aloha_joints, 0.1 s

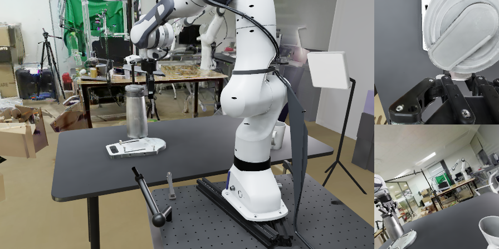R joints 25 8 2 -116 1 125 116, 517 263 264, 0 1 -100, 100 -1 0, 29. Camera -774 403 587, 91 -22 -34, -23 -97 2
[0.433, 0.138, 0.036, -2.029, 0.013, 2.180, 2.028, 0.32]

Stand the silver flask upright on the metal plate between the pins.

[0.437, 0.142, 0.033, -2.028, 0.011, 2.183, 2.029, 0.00]
